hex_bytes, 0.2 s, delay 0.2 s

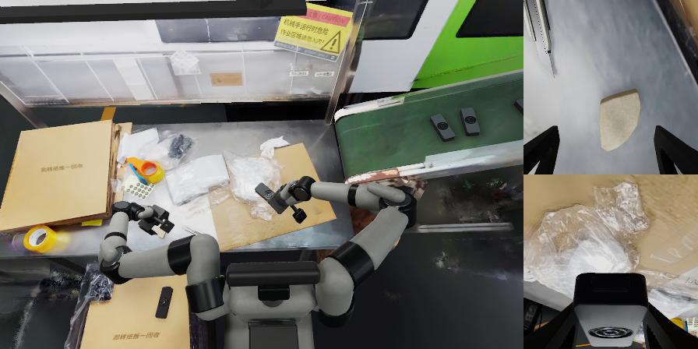R 45 1069 517, -26 90 35, -69 9 -72, 43. L -447 1213 467, 12 99 -6, -51 1 -86, 66. Camera 1290, -1 86 51, 100 1 0

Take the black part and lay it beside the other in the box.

7E48748357CD7F87CAFFF89779E7A38108497E2000
